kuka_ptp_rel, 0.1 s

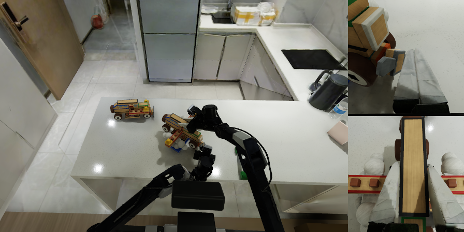R joints 26 142 -114 3 25 -17, 537 18 175, 49 73 -48, 83 -56 0, 31. L joints -57 157 -90 -58 42 -4, 434 -113 88, 96 -24 -16, -24 -97 -1, 0. Camera -76 50 957, 64 2 -77, 4 -100 1

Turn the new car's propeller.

R: GRIP(0.0)
L: PTP_REL {A1 -0.05, A2 -1.53, A3 0.94, A4 0.59, A5 0.07, A6 -0.02}
